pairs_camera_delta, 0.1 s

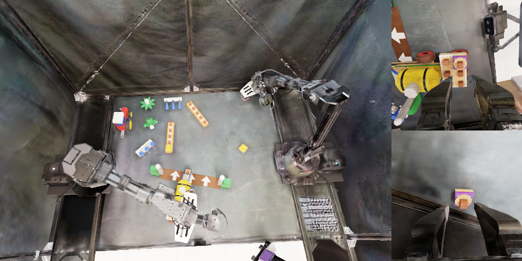R 264 -192 1189, -14 20 97, -83 51 -23, 39. L -37 316 825, 1 42 91, -18 89 -41, 28. Camera 1033, 0 -42 -91

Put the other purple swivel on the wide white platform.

R: position x=-1 y=+4 z=+0 rotation rx=-0.3 ry=-0.1 rz=-0.7 grip=-1 | L: position x=+0 y=+0 z=+0 grip=+1
